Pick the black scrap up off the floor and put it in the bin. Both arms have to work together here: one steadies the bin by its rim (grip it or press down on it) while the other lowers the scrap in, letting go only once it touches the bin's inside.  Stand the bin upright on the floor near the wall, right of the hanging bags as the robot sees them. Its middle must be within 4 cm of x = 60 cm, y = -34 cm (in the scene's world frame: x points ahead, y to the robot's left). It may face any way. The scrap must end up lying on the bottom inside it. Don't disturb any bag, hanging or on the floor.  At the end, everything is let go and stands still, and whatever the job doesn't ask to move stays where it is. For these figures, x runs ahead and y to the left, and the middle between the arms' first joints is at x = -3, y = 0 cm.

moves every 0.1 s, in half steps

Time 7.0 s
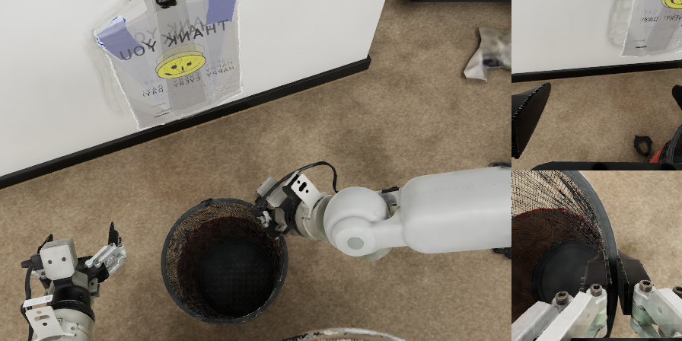C567 R497735328451582531565510575008e617636302 L428698311484553583598497521100e431675160

R563498512499510502493 L518542497470502497500
R555498511500510500493 L515526500477504501500e357460568
R559498512500510500493 L511526504479504500500e392466575
R563496512499510502493 L519542500472502495500
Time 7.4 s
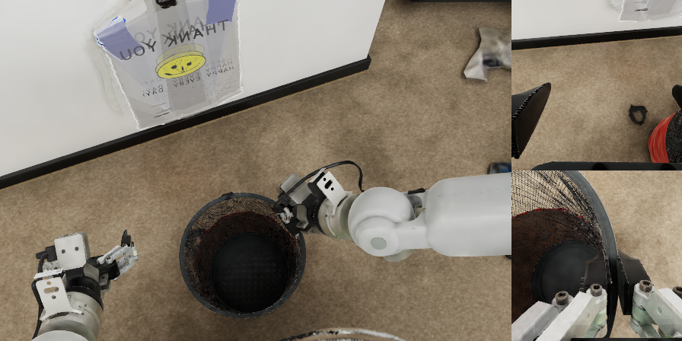C567 R508735330453581534569511571008e624632296 L432706310487569571598497520100e405669173

R558498510500508500493 L505528504479502500500
R560500510501510498493 L511530504477504499500e439478581
R562496509499510502493 L515544499468502496500e434474603
R548498507500508500493e527484467 L503526505479502500500
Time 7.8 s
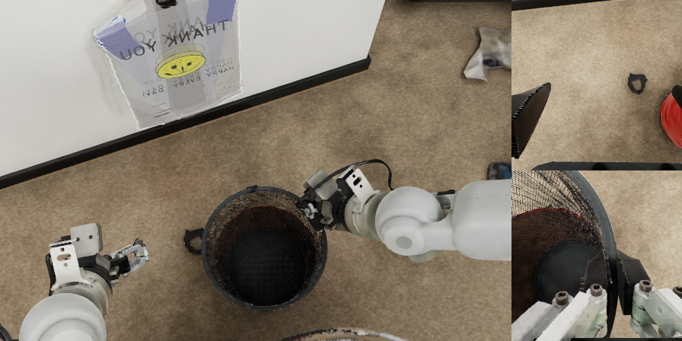C567 R519736332455582537574510567008e630627291 L435714308491582557598498519100e393665190

R544504508501506498493e521490473 L506530508481502500500
R538504506499506502493 L518552497468502496500e478496590
R536508507500506500493 L527560507470502497500e487502594
R527514508 L522556515477500499500
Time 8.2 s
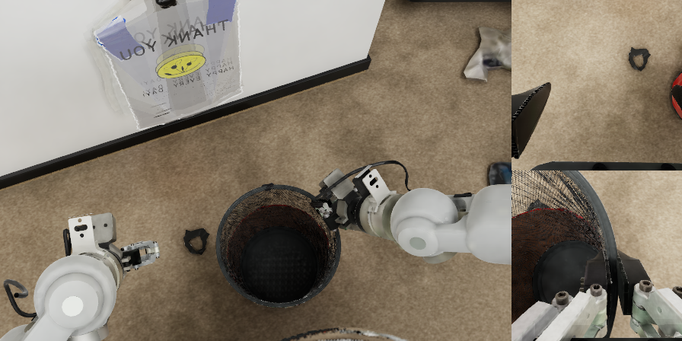C567 R525738333457582538576510564008e632626287 L440724308494592540598499518100e390666205

R515514505502504501493 L533564508478502497500
R510514503 L532562512485502500500e511512558
R508516501 L533560515489500501500e509508551
R504514499 L536558513492500499500
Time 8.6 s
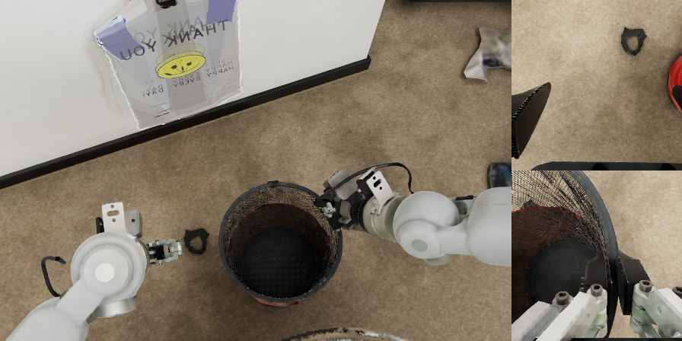C567 R527740335457581540577510563007e632626287 L447737309495595530598499517100e393669216

R499510496 L524540510
R497506495 L518534508e497494530
R497504495 L520532510e491486535
R499502496 L513528511
